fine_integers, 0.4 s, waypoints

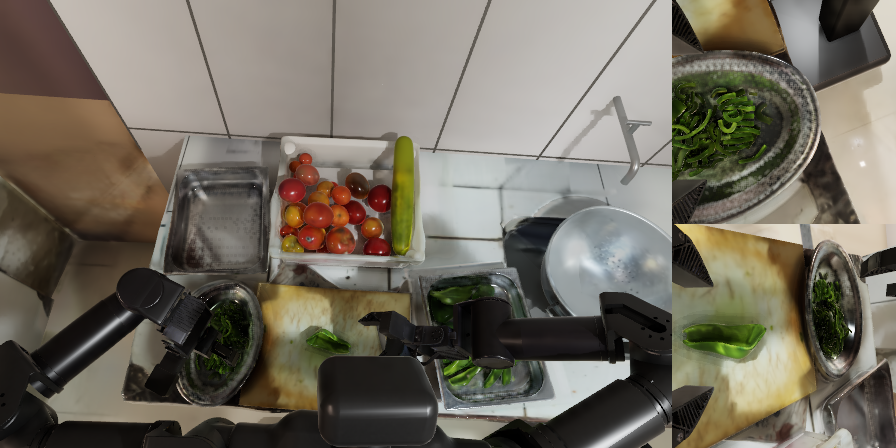R 265 -2 123, 13 71 -69, 99 -17 1, 85. L 215 337 116, 0 0 -100, 34 94 0, 103. Camera 4 47 1186, 48 2 -88, 7 -100 2
26452,-162,12316,-19117,-16109,-8255,8523,21459,33672,11619,-5369,-30902,-23,10254

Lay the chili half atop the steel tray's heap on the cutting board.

done
